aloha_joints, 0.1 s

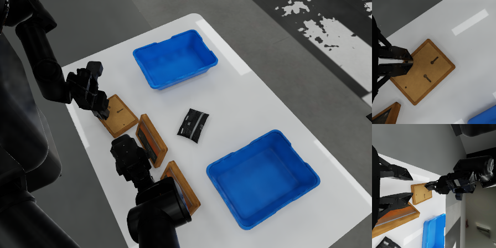R joints -70 -67 126 -121 -33 -10 13, 199 -27 169, -5 88 -47, 100 6 -1, 33. L joints -32 54 -101 -131 121 -57 74, 187 179 46, 5 7 -100, 83 -56 0, 7. Camera 203 -455 934, 24 43 -87, 87 -50 -1
[-0.567, 0.948, -1.766, -2.295, 2.118, -1.001, 1.289, 0.07, -1.214, -1.178, 2.194, -2.107, -0.576, -0.180, 0.223, 0.33]

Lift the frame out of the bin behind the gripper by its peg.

[-0.567, 0.947, -1.766, -2.295, 2.119, -1.008, 1.290, 0.25, -1.214, -1.178, 2.194, -2.107, -0.577, -0.179, 0.223, 0.32]
